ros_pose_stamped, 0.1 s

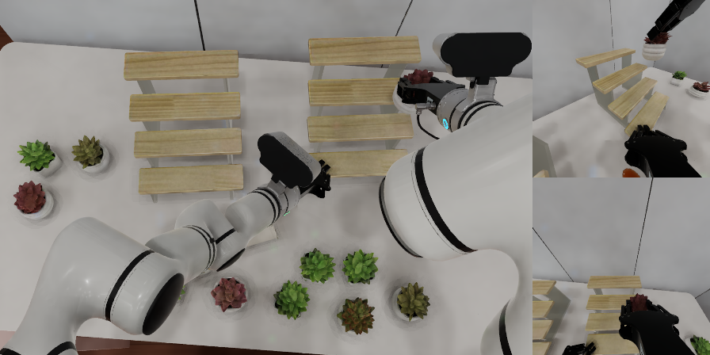R 526 -260 229, 70 3 -71, 4 -100 -1, 41. L 452 -124 56, 55 -54 -64, -71 -71 0, 7. Camera 150 -3 850, 34 -2 -94, -1 -100 2
right_pose: {position: {x: 0.5260, y: -0.2600, z: 0.2293}, orientation: {x: -0.926, y: -0.016, z: -0.378, w: 0.010}}
right_gripper: {position: 0.0409}
left_pose: {position: {x: 0.4523, y: -0.1243, z: 0.0555}, orientation: {x: 0.837, y: -0.346, z: 0.393, w: 0.160}}
left_gripper: {position: 0.0066}

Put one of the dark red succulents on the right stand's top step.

right_pose: {position: {x: 0.5619, y: -0.2085, z: 0.2564}, orientation: {x: -0.921, y: -0.068, z: -0.382, w: 0.031}}
right_gripper: {position: 0.0000}
left_pose: {position: {x: 0.4477, y: -0.1205, z: 0.0487}, orientation: {x: 0.841, y: -0.348, z: 0.384, w: 0.157}}
left_gripper: {position: 0.0069}
